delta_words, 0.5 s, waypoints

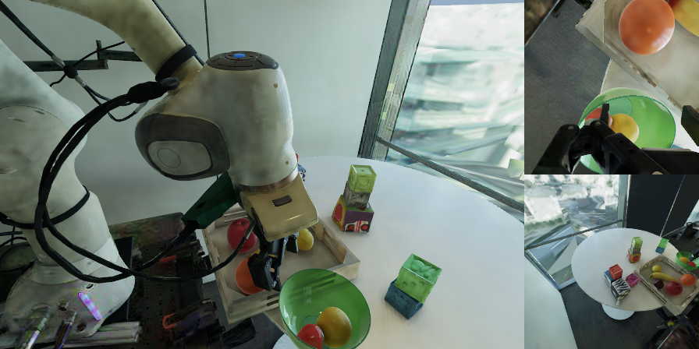R 49 358 315, 20 97 11, 43 -18 88, 75. Camera 488, 1 48 88, 100 -3 0

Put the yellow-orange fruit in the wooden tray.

R right 48 down 13 near 32 tipnear 4 ccw 17 tipright 6 open 1
